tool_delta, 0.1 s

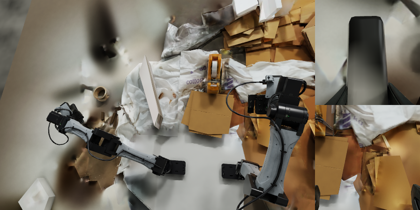R 238 790 244, 3 88 46, 100 0 -7, 98. L -732 1007 302, -34 80 50, 81 -2 58, 39. Camera 1122, -22 93 30, 97 23 0

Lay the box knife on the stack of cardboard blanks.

R500500500500500500500 L511500488501503502461
